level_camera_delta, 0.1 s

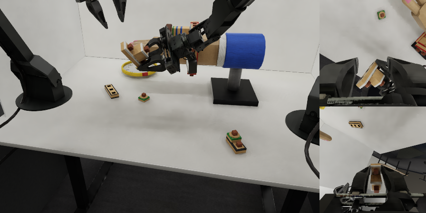R -48 267 690, -87 49 12, 11 41 -91, 31. L -133 160 741, 24 97 5, 80 -23 55, 46. Camera 476, 0 52 86, 100 0 0

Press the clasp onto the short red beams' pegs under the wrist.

R559495509492537508469 L557495476489477481501
